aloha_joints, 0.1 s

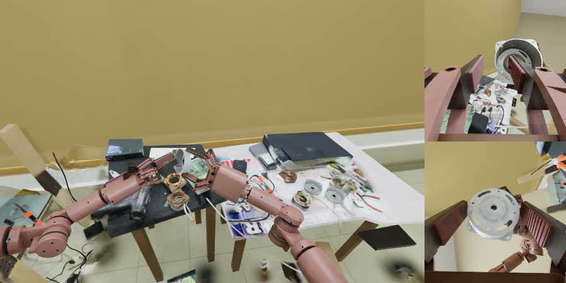R joints -86 114 88 -78 96 48 1, 485 80 272, 44 89 15, -27 29 -92, 72. L joints -89 -60 143 -106 -37 -30 1, 497 125 266, 50 -84 21, -86 -45 26, 35. Torso joints 98. Base. Camera 55 -2 700, 77 0 -63, 0 -100 0
[-1.561, -1.055, 2.496, -1.858, -0.645, -0.515, 0.011, 0.43, -1.502, 1.982, 1.543, -1.366, 1.673, 0.845, 0.022, 0.89, 0.098, 0.000, 0.000, 0.000]

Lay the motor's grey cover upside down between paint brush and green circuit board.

[-1.572, -1.066, 2.496, -1.852, -0.650, -0.504, 0.013, 0.41, -1.502, 1.982, 1.543, -1.366, 1.673, 0.845, 0.022, 0.39, 0.098, 0.000, 0.000, 0.000]
